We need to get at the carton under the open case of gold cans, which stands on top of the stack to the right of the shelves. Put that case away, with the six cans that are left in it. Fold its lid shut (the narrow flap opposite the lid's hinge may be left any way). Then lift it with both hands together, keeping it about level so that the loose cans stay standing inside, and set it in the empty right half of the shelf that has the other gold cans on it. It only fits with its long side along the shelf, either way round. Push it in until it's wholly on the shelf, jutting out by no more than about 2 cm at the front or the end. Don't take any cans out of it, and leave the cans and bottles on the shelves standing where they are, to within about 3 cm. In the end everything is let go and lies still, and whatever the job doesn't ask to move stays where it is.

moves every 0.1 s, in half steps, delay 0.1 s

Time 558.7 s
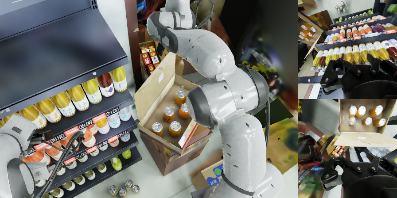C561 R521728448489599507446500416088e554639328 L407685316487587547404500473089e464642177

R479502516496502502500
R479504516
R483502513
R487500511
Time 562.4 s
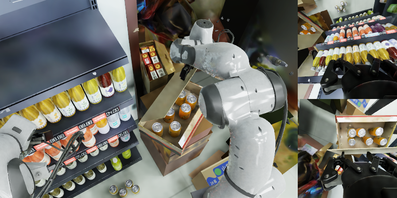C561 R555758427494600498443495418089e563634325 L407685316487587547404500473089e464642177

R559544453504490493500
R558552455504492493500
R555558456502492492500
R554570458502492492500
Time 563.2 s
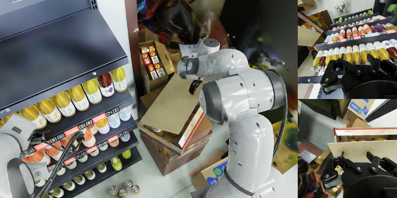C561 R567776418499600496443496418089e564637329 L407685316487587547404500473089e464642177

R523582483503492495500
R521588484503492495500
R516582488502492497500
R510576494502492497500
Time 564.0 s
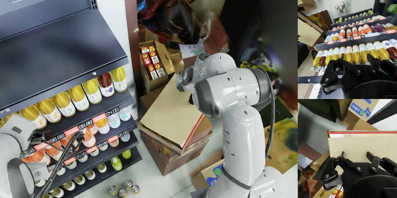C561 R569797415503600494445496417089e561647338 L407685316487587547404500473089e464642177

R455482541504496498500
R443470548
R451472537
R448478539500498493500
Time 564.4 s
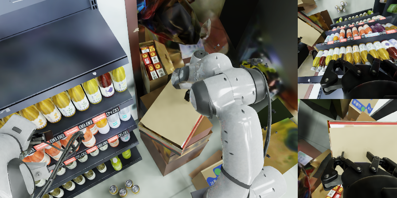C561 R561794421502600495445497416089e559649338 L407685316487587547404500473089e464642177

R449486544498498492500
R449492549497496489500
R445498559498496487500
R443504562496496486500
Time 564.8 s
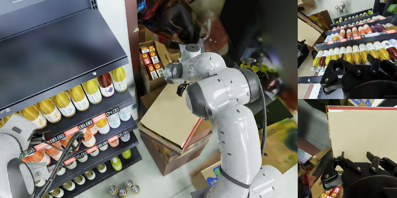C561 R550791427502600494445496417089e555652339 L407685316487587547404500473089e464642177

R441508566496496486500
R461510556498496487500
R460510558499496486500
R456510560499496486500
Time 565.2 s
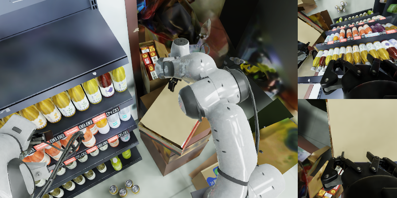C561 R541792434503600492445495417089e551659342 L407685316487587547404500473089e464642177

R448508567499496486500
R458508557501496487500
R455516557501496487500
R453524561499496486500
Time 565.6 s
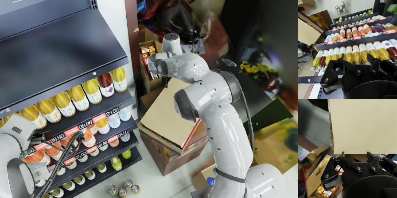C561 R532792441506599491445495417089e548669345 L407685316487587547404500473089e464642177

R461524556499496486500
R471546546499496486500
R484568537501494487500
R498580524501496487500
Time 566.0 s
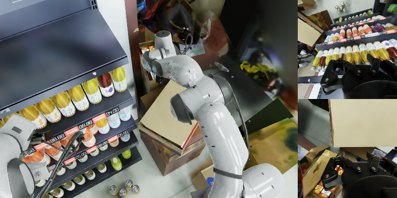C561 R526797446508599488445495417089e547681348 L407685316487587547404500473089e464642177

R509578517501496487500
R515562513502496489500
R522544510503496490500
R526528508502496492500
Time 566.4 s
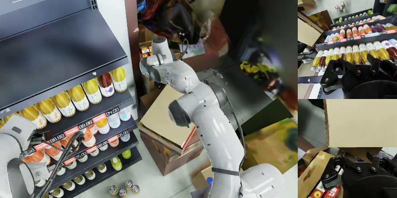C561 R526808446511599487445495417089e547691350 L407685316487587547404500473089e464642177

R525516505504496493500
R525508505504496493500
R524504502504496493500
R526504499506494494500
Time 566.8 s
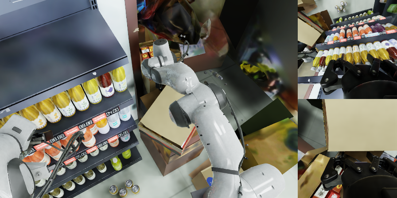C561 R528810446512598486444495417089e547693350 L407685316487587547404500473089e464642177

R524502498506494494500
R526502494504494493500
R528496491504494493500
R526492492503494495500
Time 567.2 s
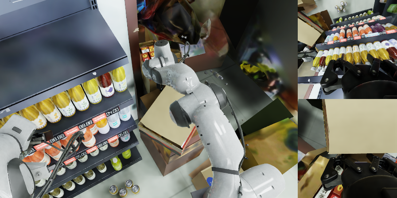C561 R529812446512598487444496417089e548693350 L407685316487587547404500473089e464642177

R523490492503494495500
R520486493503494495500
R517486494503492495500
R516486493503492495500
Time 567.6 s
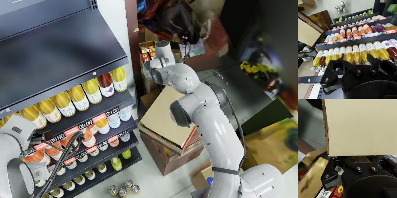C561 R530812446512598487443496418089e548692350 L407685316487587547404500473089e464642177

R516486493503492495500
R514490487500494496500
R511500481498496496500
R509510477
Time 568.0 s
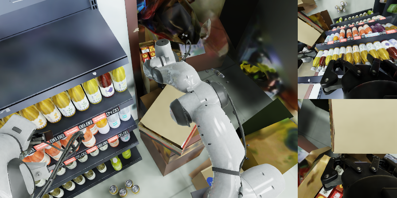C561 R531809447513599490445499416089e547690350 L407685316487587547404500473089e464642177

R508518479
R509518484
R511514488
R514510492
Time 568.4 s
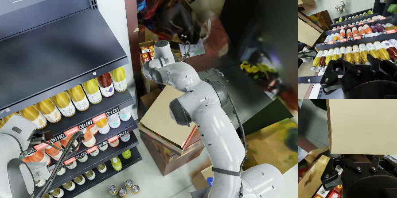C561 R530810446513599490446499416089e547688350 L407685316487587547404500473089e464642177

R516508493
R515508495
R515508495
R515508495
R515508495
R515508495
R515508495
R515508495
R515508495
R516512493
R518516492497504498500
R520516493497506498500
R523516492497506498500
R526516492495508497500
R528516491495508497500
R531516490495508497500
R534514489495510497500
R537514489495510497500
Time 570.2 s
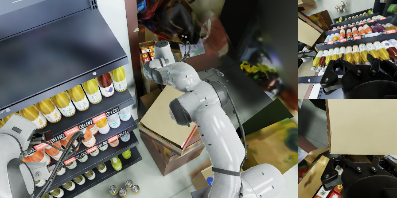C561 R531810446514599490445499416089e547688350 L407685316487587547404500473089e464642177

R539514488495512497500
R540512486496512495500
R539508488496514495500
R542504487496514495500
